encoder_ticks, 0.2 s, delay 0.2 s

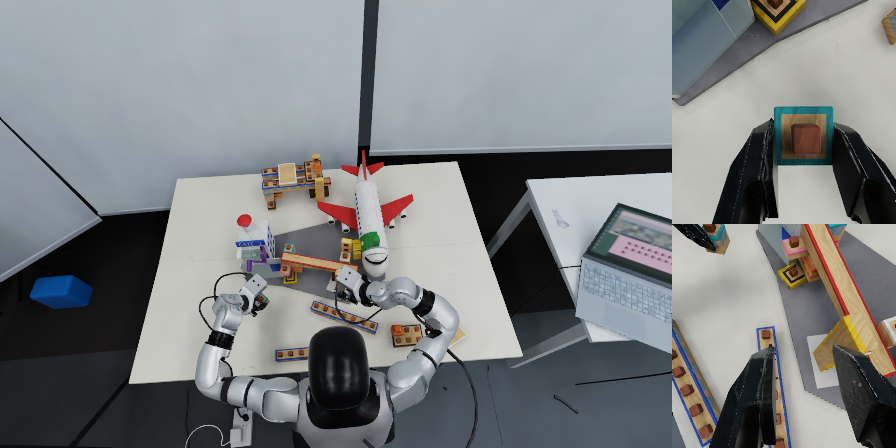R joints -74 -57 28 -21 107 72 -22, 289 -19 196, 43 62 -66, 83 -56 3, 36. L joints -42 76 -20 -4 -33 59 -52, 309 227 95, 35 -37 -86, -72 -70 1, 31. Camera -83 6 1153, 52 -3 -85, -9 -100 -2
1207,1397,2370,1804,3266,2864,1793,36,1570,2908,1820,2000,1675,2719,1452,31

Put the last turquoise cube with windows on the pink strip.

1207,1397,2370,1804,3266,2864,1793,36,1370,2755,1795,2048,1682,2998,1590,18
